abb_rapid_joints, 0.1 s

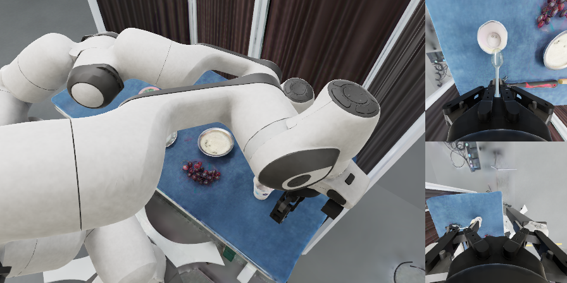R joints -11 -33 -22 -141 -13 107 19, 306 -477 347, -2 1 -100, -100 -2 2, 85. L joints -44 53 -8 -63 17 120 75, 544 -333 140, 17 1 -99, -5 100 0, 7. Camera 3 -529 942, 42 40 -82, 70 -72 1
T_ROB_R: MoveAbsJ [-11.0,-33.2,-21.6,-140.6,-12.5,107.4,18.7], vmax, fine, tool0;
T_ROB_R: g_MoveTo 84.9;
T_ROB_L: MoveAbsJ [-43.9,52.6,-8.5,-63.1,17.1,120.3,75.4], vmax, fine, tool0;
T_ROB_L: g_MoveTo 7.2;

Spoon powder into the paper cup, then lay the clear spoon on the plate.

T_ROB_L: MoveAbsJ [-41.5,43.9,-8.6,-78.5,17.3,127.1,74.9], vmax, fine, tool0;
T_ROB_L: g_MoveTo 0.5;
